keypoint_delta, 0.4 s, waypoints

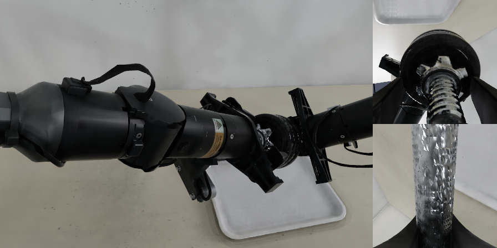R 159 352 336, -68 67 30, 16 54 -83, 21. L 113 284 283, 70 54 47, -45 -19 87, 74. Camera 487, -1 66 75, 100 2 0

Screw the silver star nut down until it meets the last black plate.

R498491502500505486492484521 L499504503486597409513399593
